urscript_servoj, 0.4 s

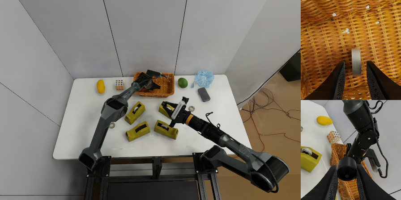R joints 35 54 -18 -32 -24 -16, 234 -87 272, 69 70 -20, 62 -41 67, 23. L joints -34 143 -121 9 50 -22, 501 -7 67, 39 -12 -91, -32 -95 -1, 27. Camera -154 -1 974, 52 0 -86, -4 -100 -2
servoj([0.6079, 0.9474, -0.3183, -0.5668, -0.4202, -0.2727]) # right
rq_move(196) # right
servoj([-0.5904, 2.5020, -2.1199, 0.1654, 0.8754, -0.3837]) # left
rq_move(186) # left

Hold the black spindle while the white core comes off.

servoj([0.6075, 0.9467, -0.3175, -0.5668, -0.4202, -0.2727]) # right
rq_move(255) # right
servoj([-0.5863, 2.4920, -2.1162, 0.1686, 0.8776, -0.3862]) # left
rq_move(184) # left
